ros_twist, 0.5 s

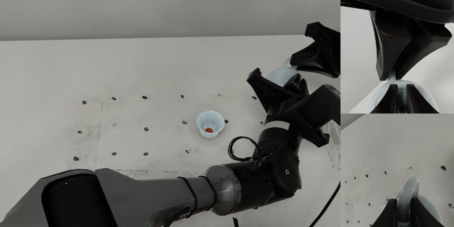R 455 -233 167, 45 60 -66, -4 -73 -69, 11. L 404 -217 165, 89 -41 -20, -45 -73 -51, 7. Camera 3 0 647, 58 0 -81, -2 -100 -1

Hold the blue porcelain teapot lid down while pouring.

right_twist: {linear: {x: -0.006, y: 0.016, z: -0.007}, angular: {x: -0.24, y: 0.46, z: -0.13}}
right_gripper: {position: 0.000}
left_twist: {linear: {x: -0.001, y: 0.024, z: 0.012}, angular: {x: -0.23, y: 0.47, z: -0.12}}
left_gripper: {position: 0.000}
